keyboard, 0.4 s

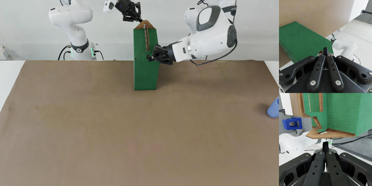R 21 598 907, 71 70 -2, -70 71 0, 1. L 65 591 611, -70 63 34, -67 -74 -2, 0. Camera 878, 2 81 58, 100 -2 0

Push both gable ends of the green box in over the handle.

R> a1 x1 L> a1
